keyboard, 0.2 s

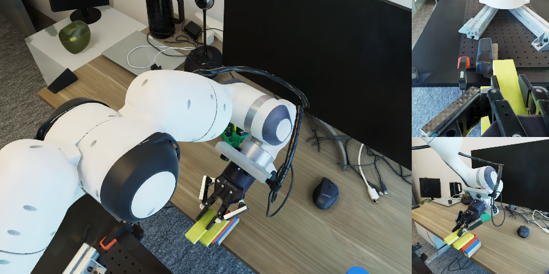R -1 744 344, -61 43 -67, -74 -2 67, 29. Camera 887, 0 78 63, 100 0 0

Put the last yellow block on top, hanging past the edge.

> d1 f11 s8 x17
